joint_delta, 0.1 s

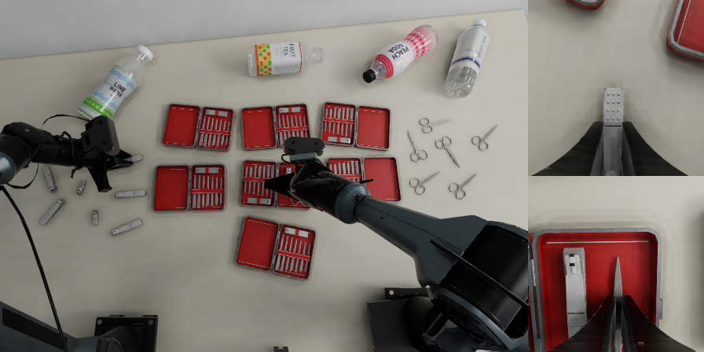R joints 41 113 -60 -14 36 61, 294 -96 17, 20 -5 -98, -16 -99 1, 5. L joints 22 126 -76 -33 52 115, 398 315 13, 9 -44 -90, -97 -23 1, 13. Camera 156 -4 702, 24 -1 -97, -9 -100 -1

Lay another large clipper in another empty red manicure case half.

R500500500500500500495 L499500506504499499495
